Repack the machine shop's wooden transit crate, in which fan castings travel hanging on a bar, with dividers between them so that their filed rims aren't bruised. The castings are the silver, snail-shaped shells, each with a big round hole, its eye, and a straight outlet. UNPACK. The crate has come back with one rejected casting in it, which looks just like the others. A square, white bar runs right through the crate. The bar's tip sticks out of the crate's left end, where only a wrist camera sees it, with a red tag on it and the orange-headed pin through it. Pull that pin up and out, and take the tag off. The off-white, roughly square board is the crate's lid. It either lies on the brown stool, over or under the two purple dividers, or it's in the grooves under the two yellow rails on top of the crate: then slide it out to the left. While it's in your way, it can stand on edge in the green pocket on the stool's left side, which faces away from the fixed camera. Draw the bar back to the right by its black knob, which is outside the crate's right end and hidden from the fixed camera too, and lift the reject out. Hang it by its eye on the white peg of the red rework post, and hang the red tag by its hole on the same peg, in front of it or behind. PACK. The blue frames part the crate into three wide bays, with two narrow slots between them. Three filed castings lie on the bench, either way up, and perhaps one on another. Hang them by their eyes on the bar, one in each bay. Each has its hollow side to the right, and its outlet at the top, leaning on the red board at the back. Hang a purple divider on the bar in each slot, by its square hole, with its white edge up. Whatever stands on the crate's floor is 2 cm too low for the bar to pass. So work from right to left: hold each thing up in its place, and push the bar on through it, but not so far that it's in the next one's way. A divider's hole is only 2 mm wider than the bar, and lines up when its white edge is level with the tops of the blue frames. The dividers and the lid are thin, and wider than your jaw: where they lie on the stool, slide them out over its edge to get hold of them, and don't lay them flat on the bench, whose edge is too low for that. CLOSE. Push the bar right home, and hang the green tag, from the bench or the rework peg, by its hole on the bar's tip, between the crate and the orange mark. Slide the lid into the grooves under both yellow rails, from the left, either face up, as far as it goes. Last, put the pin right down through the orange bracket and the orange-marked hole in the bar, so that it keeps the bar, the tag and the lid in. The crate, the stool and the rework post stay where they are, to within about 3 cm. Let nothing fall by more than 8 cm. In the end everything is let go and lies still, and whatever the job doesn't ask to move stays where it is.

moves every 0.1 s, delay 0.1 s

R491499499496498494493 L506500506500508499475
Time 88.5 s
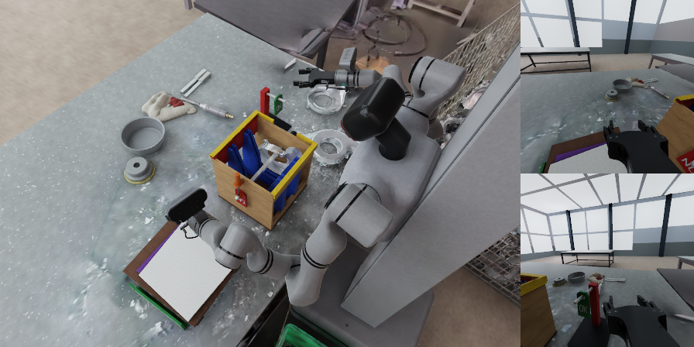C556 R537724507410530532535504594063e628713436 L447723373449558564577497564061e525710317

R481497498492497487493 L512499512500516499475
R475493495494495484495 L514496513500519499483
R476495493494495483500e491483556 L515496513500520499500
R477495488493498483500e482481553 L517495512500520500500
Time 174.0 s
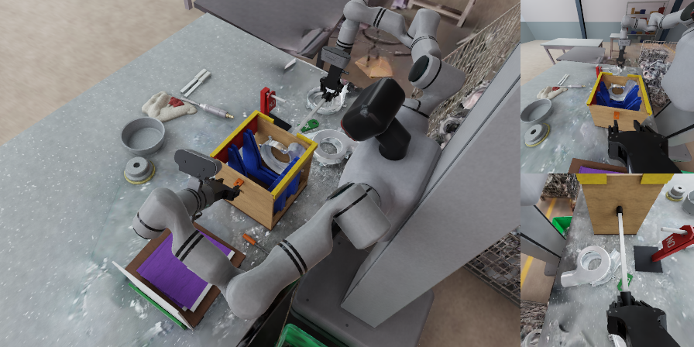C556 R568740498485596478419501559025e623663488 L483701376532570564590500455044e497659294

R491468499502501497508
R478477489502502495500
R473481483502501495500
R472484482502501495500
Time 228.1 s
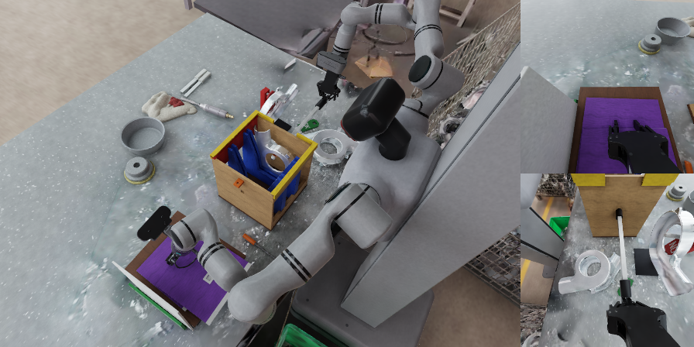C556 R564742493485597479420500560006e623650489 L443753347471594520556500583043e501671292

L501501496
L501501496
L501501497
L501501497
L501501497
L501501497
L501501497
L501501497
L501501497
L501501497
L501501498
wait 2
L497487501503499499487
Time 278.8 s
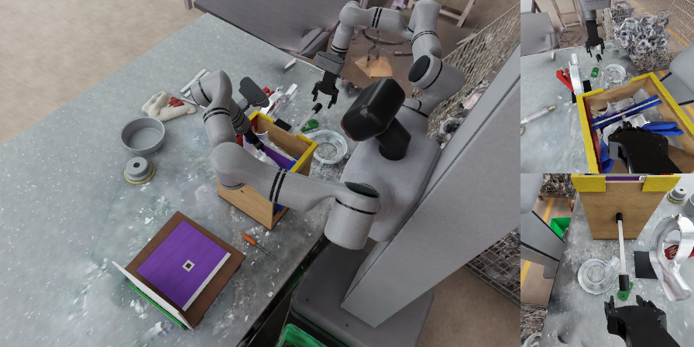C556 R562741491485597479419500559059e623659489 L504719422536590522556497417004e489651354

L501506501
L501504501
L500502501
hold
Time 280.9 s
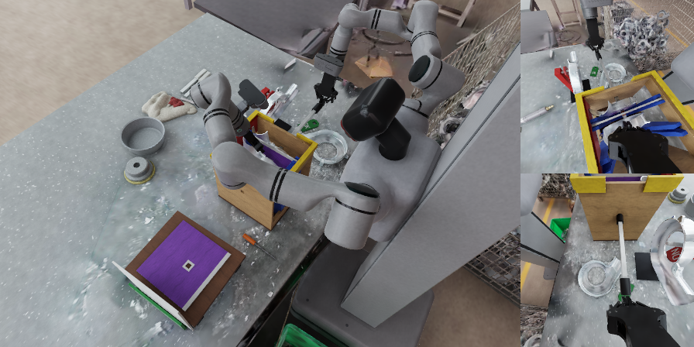C556 R560742487486597479420501560006e622659489 L504721422537590521556497417004e489652355

R487500485
R488500486
R489500487
R489499487
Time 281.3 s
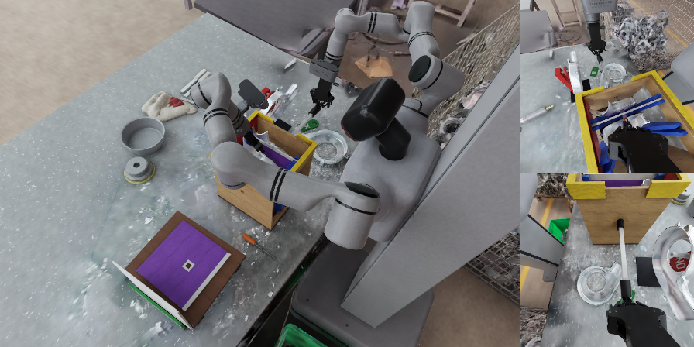C556 R556742482486597479420501559006e619660489 L504721422537590521556497417004e489653355

R491499490 L499503500499500498497
R491499491 L499506501498500497497
R491499491 L500507500498500498497
R493499493 L501505500
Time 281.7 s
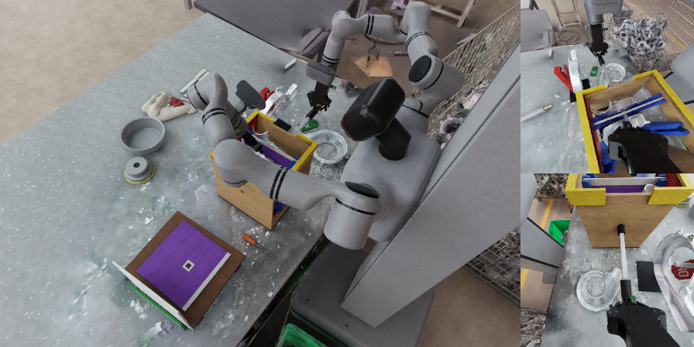C556 R554742478486597479419501559006e618660490 L504722422539590520556494417004e490653358

R495499495 L499505500498500498497
R496499497 L498506500498500497497
R497500498 L500506501498500497497
R497500499 L501505500
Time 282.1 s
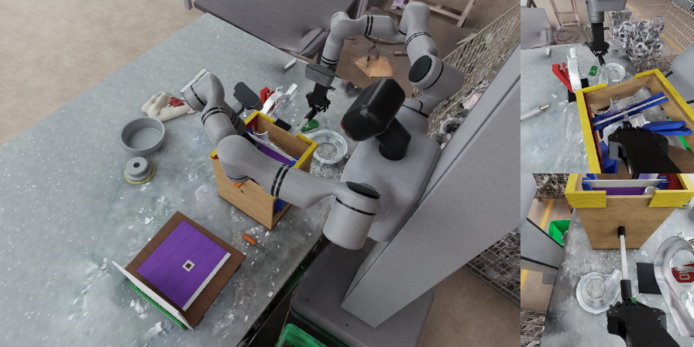C556 R553742478486597479419501559006e617661490 L503724423542589518556491417004e492654361

R497499499 L501503500
R497499499 L501502499
R497499499 L501502499
R497499499 L501502499
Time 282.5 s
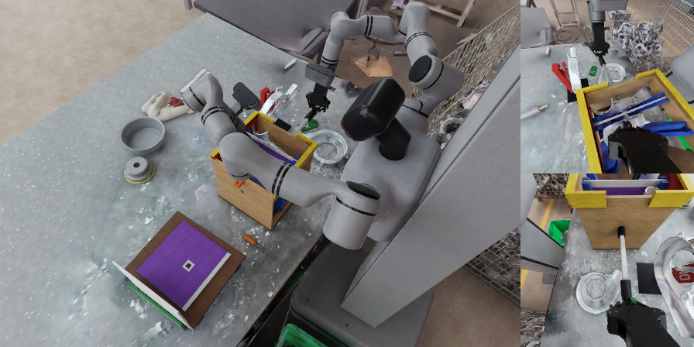C556 R553742478486597479419501559005e617661490 L503725423542589518555491417004e493654362

R497499499 L501502499
R498499499 L500502498
R498500499 L500502498
R498500499 L500501499
R498500499 L500501499
R498500499 L501501498
R498500499 L500502498
L499502498
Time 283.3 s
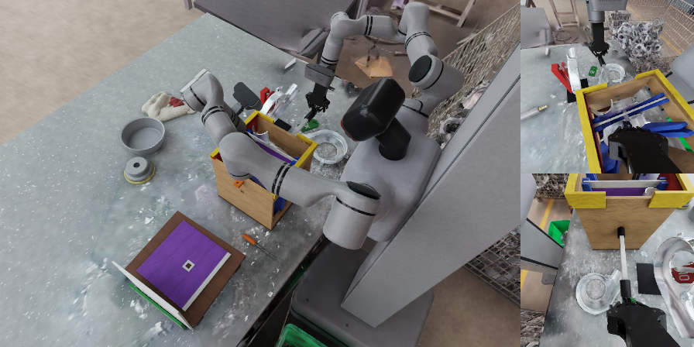C556 R552742478485597479419501559005e617661490 L503725423542589518555491417004e493654362

L499501498
L499501499
L499501499
L499501499499500500540
L499501499499500500540
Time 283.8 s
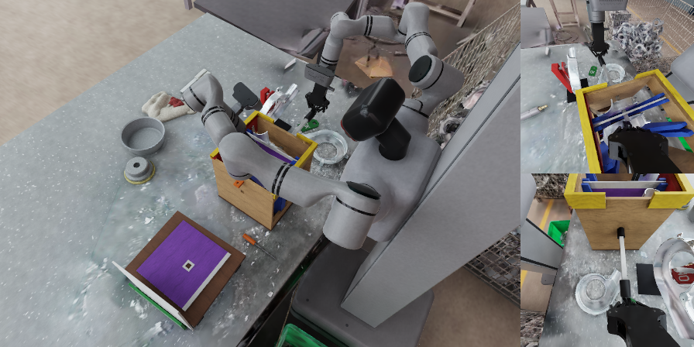C556 R552742477485597479419500559005e617661490 L503725423543589518555490417011e493654362

L500501498499500500533
L499501498500500500513
L499501498
L498500499
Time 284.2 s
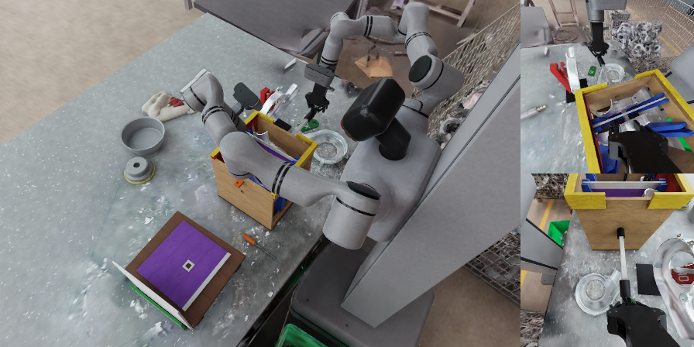C556 R552742477485597479419500559005e617661490 L504725423543589518555490417043e493654363

L498499499
hold
L492487497
L486474494
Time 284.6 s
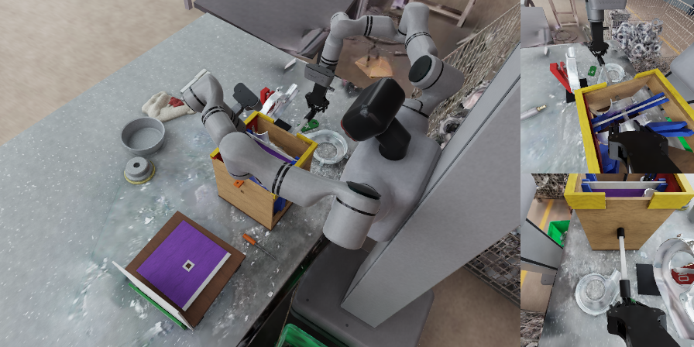C556 R552742477485597479419500559005e617661490 L503724422543589517555490417043e493653362

L479467491499493501500
L476468488498488502500
L472473485497484502500
L472478484497482502500
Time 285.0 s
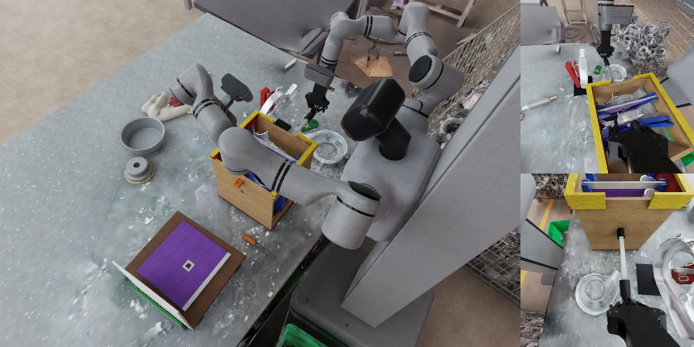C556 R552742477485597479419500559005e617661490 L493711418538590521569488429043e491646357

L473484482497481502500
L473487481497481502500
L473492479497481502500
L474495478497481502500
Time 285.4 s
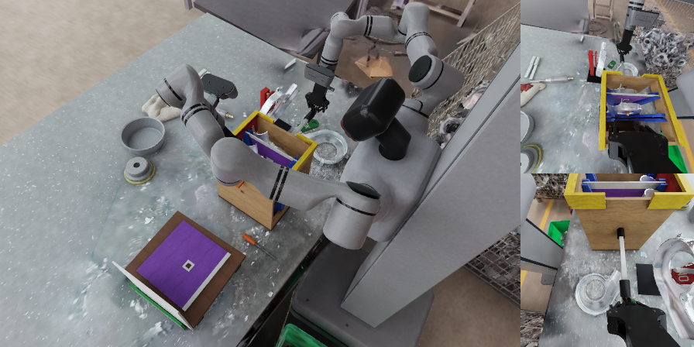C556 R552742477485597479419500559005e617661490 L484707411530592526584487448043e488643348

L475500477497481502500
L475503477497482502500
L476506476497482502500
L476509476496481502500e497507474
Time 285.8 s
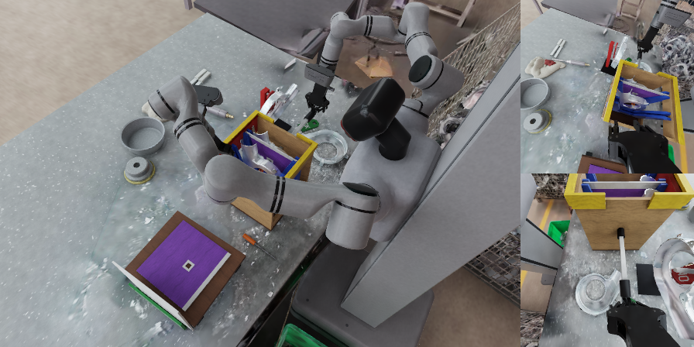C556 R552742477485597479419500559005e617661490 L475708403521593528595487472043e486643338

L477511475496481503500e498508475
L479513476496481503500
L480513477497481503500
L481513477497481502500
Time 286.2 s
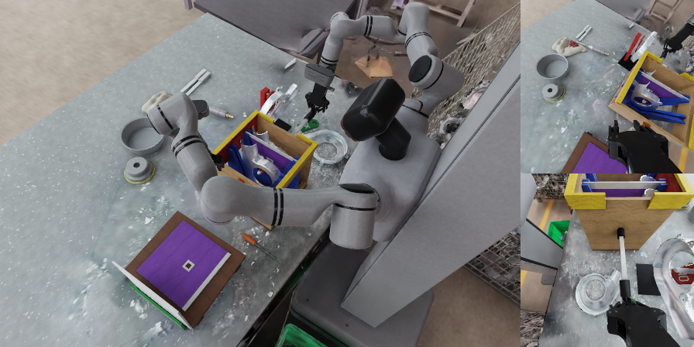C556 R552742477485597479419500559005e617661490 L467713394509596528599489503043e485645327

L482513477497481502500
L483513478497481503500
L484513477497482503500
L485513476498482503500
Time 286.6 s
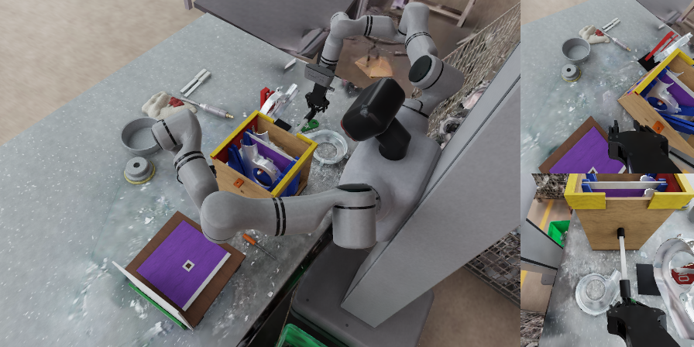C556 R552742477485597479419500559005e617661490 L462718387501597526596492526043e486645320

L486513476498481504500
L486513475498481504500
L487513475498483503500
L489511477499486502500e504506484
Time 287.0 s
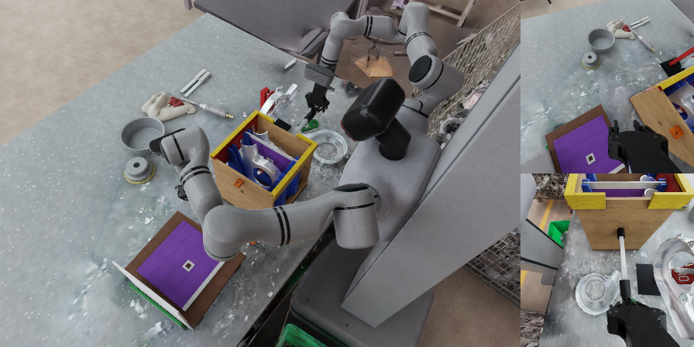C556 R552742477485597479419500559005e617661490 L457723378490597523586497551043e488645313

L492509482499488502500e504506487
L494508485499490502500
L495507488499493502500
L495505489499494501500
